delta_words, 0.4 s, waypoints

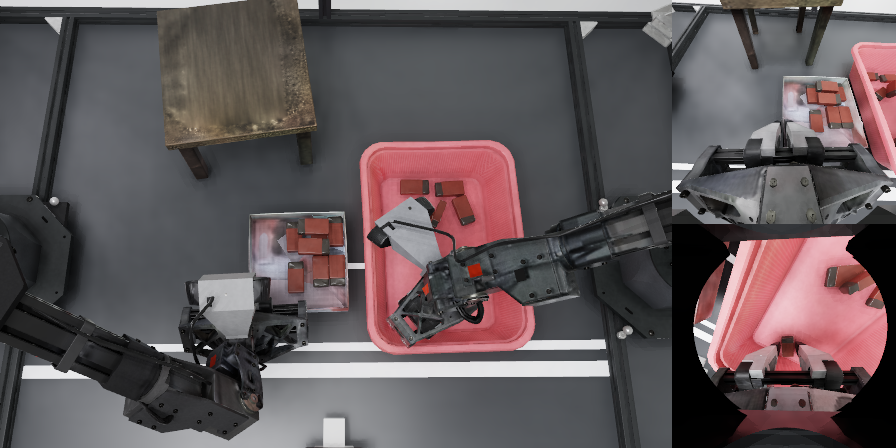R 139 778 116, 0 100 -1, 80 1 60, 26. L -110 741 140, -4 66 75, 100 0 6, 2. Camera 795, 1 96 29, 100 -1 0

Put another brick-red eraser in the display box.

R left 2 up 13 tipright 1 close 14 L right 0 tipaway 0 close 2
